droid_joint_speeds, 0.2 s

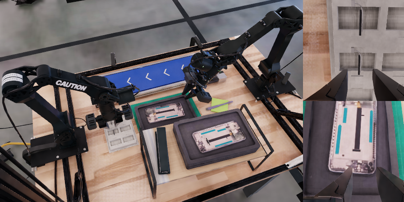R joints -2 94 54 -14 0 -1, 18 -58 102, 2 57 -82, 100 -2 2, 22. L joints 2 76 37 -50 0 -88, -1 276 53, 0 0 -100, -1 -100 0, 23. Camera -526 279 894, 57 -19 -80, -32 -95 0

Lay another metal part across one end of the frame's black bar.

[0.34, -1.02, -0.92, -0.09, 0.20, 0.27, 0.71, 0.00, 0.00, 0.00, 0.00, 0.00, 0.00, 0.71]
